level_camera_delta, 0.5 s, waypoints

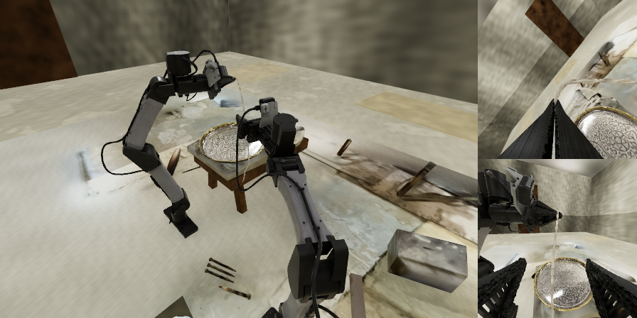R 37 313 705, -43 -18 89, 90 0 43, 90. L -24 236 840, 91 1 42, 26 77 -58, 3. Camera 847, 0 56 83, 100 0 0

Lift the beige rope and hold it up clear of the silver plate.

R488482515505499502499 L499499498500500499497
